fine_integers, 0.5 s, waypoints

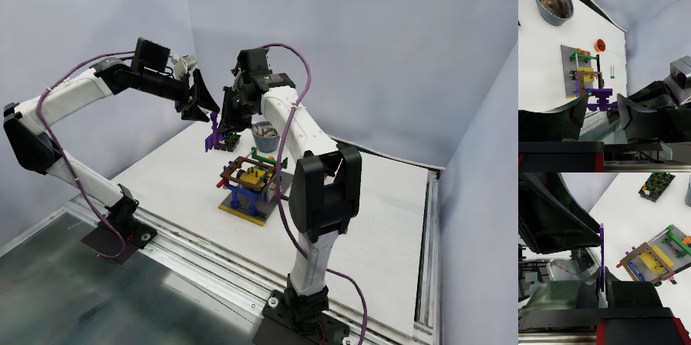R 229 55 324, 24 81 -54, 71 -52 -47, 6. L 268 121 340, 71 -51 -48, -6 -73 68, 61. Camera -290 -340 692, 68 37 -63, 47 -88 -1
22935,5520,32406,-21006,-7587,-7293,598,26780,12070,34029,22125,2979,9606,6079

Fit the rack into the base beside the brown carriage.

18391,-1119,33501,-20669,-11806,-11437,0,20246,7903,37245,21791,-1921,6817,7206
